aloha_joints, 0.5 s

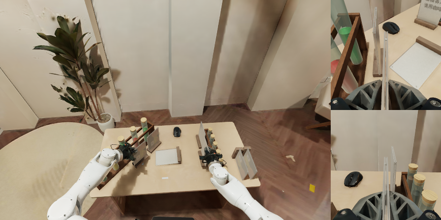R joints -51 -32 33 -99 71 5 -29, 608 -238 210, 95 11 -28, 11 -99 -1, 6. L joints 13 -25 -2 -83 -70 22 -23, 580 250 205, 61 -50 -62, -65 -76 -2, 6. Camera -59 8 1243, 71 3 -71, 3 -100 -2
[0.235, -0.431, -0.031, -1.452, -1.227, 0.392, -0.402, 0.07, -0.897, -0.564, 0.575, -1.736, 1.241, 0.085, -0.515, 0.07]

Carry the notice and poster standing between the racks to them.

[0.319, -0.553, -0.093, -1.313, -1.195, 0.368, -0.376, 0.00, -0.859, -0.671, 0.548, -1.492, 1.183, 0.036, -0.382, 0.00]
